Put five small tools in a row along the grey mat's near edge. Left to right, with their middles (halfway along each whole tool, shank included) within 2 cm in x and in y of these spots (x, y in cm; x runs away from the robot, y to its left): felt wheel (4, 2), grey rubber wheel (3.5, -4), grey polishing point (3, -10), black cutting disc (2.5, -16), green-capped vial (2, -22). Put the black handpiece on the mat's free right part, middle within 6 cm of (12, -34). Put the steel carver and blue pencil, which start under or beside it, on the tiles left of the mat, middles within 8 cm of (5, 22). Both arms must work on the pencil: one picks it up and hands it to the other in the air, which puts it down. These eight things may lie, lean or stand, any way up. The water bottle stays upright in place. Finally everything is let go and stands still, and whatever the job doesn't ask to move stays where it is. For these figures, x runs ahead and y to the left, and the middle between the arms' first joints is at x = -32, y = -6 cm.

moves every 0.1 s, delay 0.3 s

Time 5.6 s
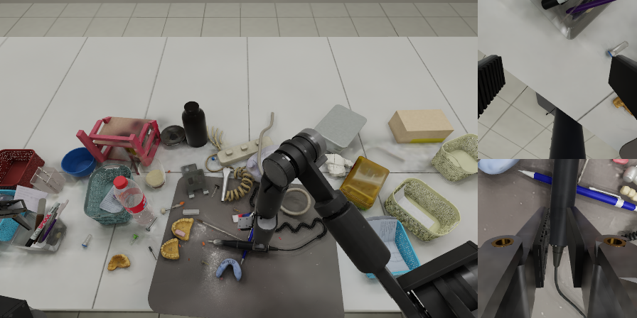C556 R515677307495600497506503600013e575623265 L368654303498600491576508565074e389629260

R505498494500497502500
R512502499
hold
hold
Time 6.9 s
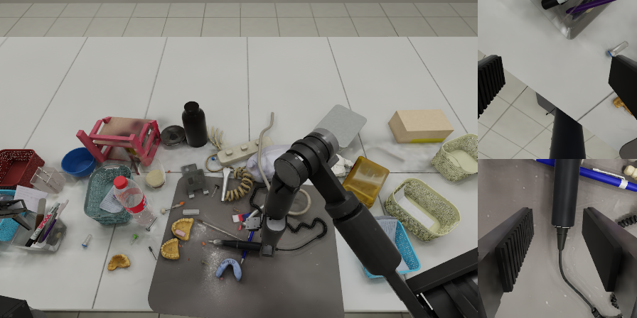C556 R515676308496600498510502599041e576623265 L368654303498600491576508565074e389629260

R486498503
R494499500
hold
hold
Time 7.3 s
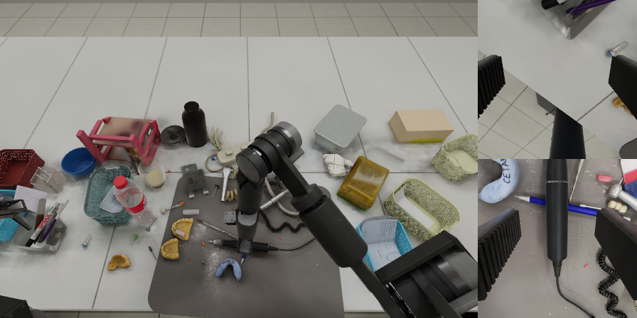C556 R505675310501600500516500599055e565620268 L368654303498600491576508565074e389629260

hold
R501507500500500500496
R501514500
R502521499500500500490
R503525499500499500492
R503524499
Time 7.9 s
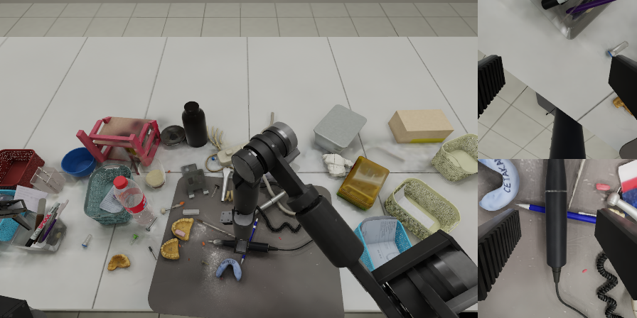C556 R503676311500600500516500599054e564620268 L368654303498600491576508565074e389629260

R501521499
R500516498
R501511498
R501507499
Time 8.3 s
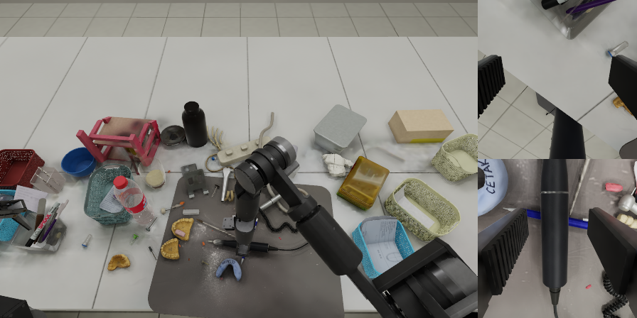C556 R504685311500600501515499599045e565624265 L368654303498600491576508565074e389629260

R500505500
R500503500500500500470
R500501500500500500470
R500500500500500500480
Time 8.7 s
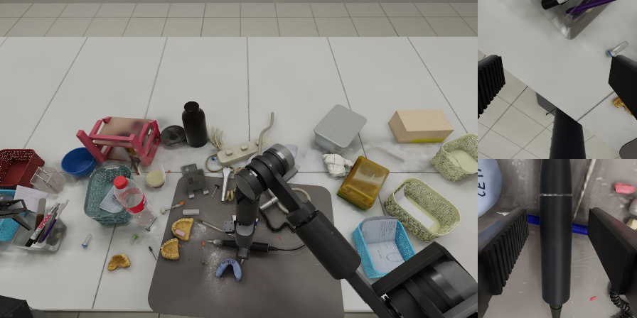C556 R504689310500600500515500599045e565625264 L368654303498600491576508565074e389629260

R500500500500500500493
R500500500500500500493
R500500500500500500492
R500496500
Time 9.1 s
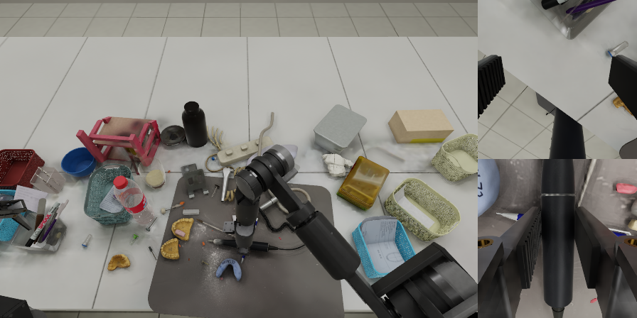C556 R504689310500600500515500599024e565625264 L368654303498600491576508565074e389629260

R500492500
R500483500
R500475501
R500476502
R500480502
R499489501
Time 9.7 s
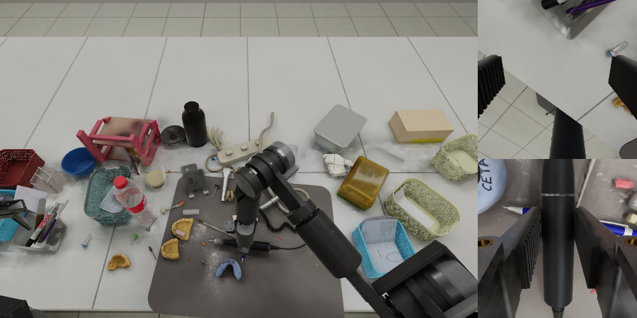C556 R505685310501600500515500599024e565624265 L368654303498600491576508565074e389629260

R499496501
hold
hold
hold
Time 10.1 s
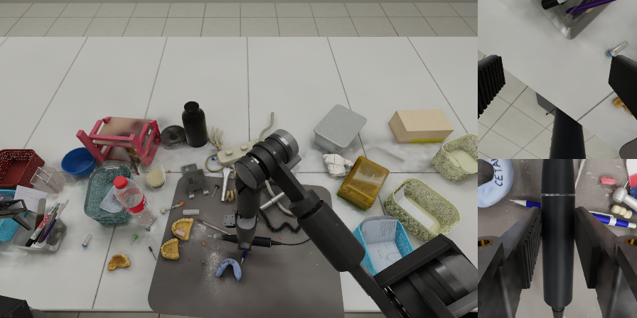C556 R505679310501600500515499599024e565622267 L368654303498600491576508565074e389629260

R512499496499499501490
R523498493498497502490
R543499490498495504490
R556499485497494507490
R566505484497495506490
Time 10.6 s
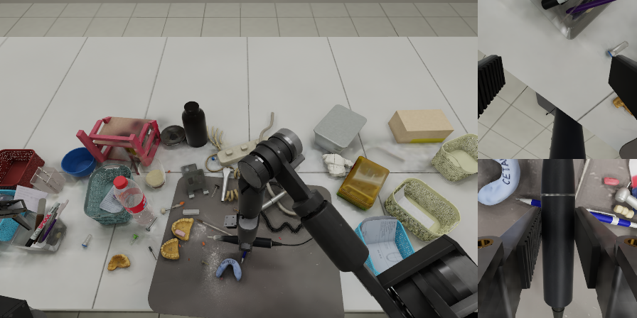C556 R507678309499600499513501599024e569622266 L368654303498600491576508565074e389629260

R567509484497495504490
R553513487497496503490
R539516490498498503490
R521523492
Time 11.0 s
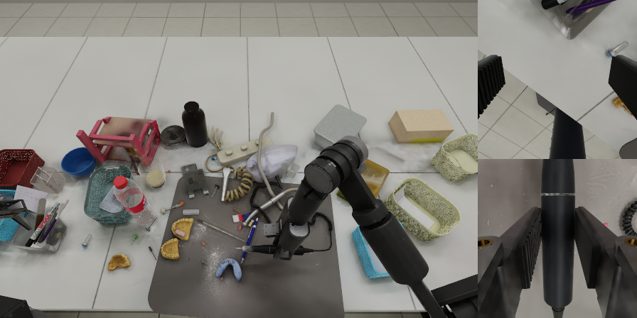C556 R528678303490599495503506600024e590626260 L368654303498600491576508565074e389629260

R509529494
R501521496
R499512497
R499507498
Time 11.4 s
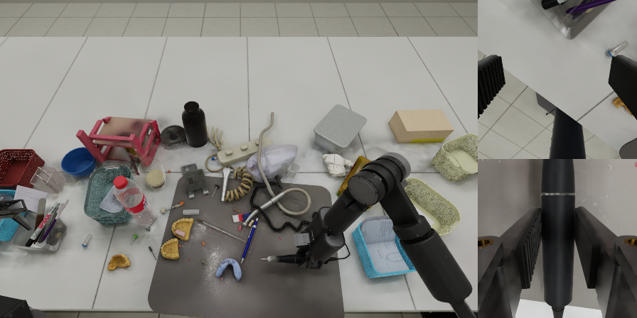C556 R541684300487599492500508600024e603629252 L368654303498600491576508565074e389629260

R500504499
R500503499
R500502499
R500501500499500500519e503496502
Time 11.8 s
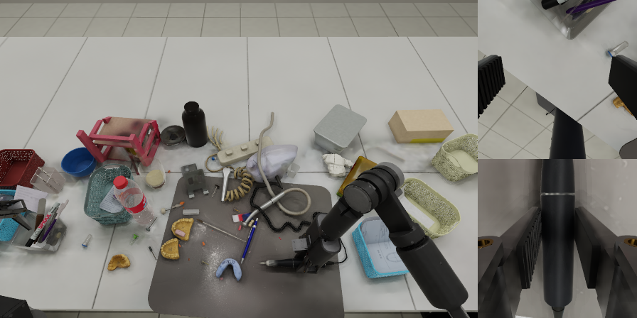C556 R541690298487599492500508600024e603631250 L368654303498600491576508565074e389629260

R500501500499500500519e503496503
R501500501500500500516
hold
hold
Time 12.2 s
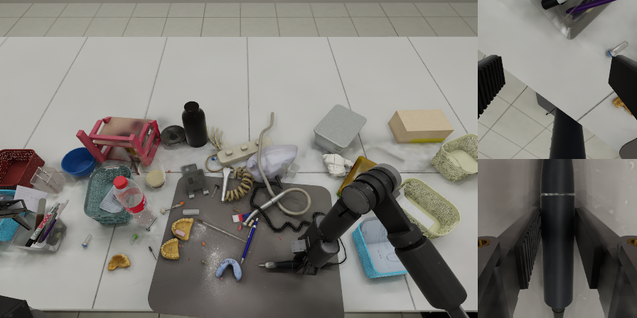C556 R540691298487599491499509600031e604631250 L368654303498600491576508565074e389629260

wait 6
R501489501
R503477502
R498473508502501500500
R493474514503502500500
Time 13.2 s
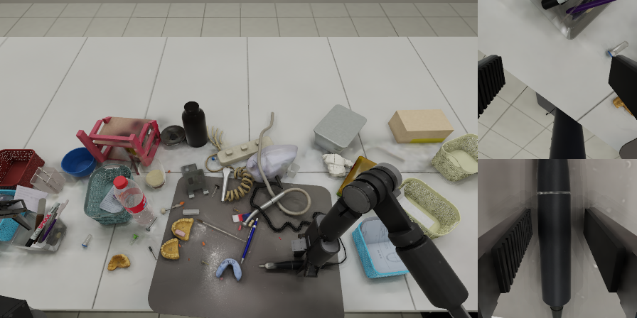C556 R541691298487599491500509600040e604630251 L368654303498600491576508565074e389629260

R479480524504504500496
R466485533505506500500
R458487537506507500491
R454487540507507501493
